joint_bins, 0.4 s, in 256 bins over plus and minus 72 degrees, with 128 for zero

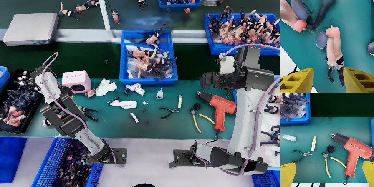R joints -12 76 99 -83 -6 -12, 275 -269 316, 51 0 -86, 3 -100 1, 94. L joints 40 106 90 -77 -2 -29, 247 450 125, -6 0 -100, 93 -35 -6, 41. Camera -96 46 890, 47 2 -88, 2 -100 -1

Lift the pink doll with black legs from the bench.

128 128 128 128 128 128 255 128 129 117 140 128 127 109
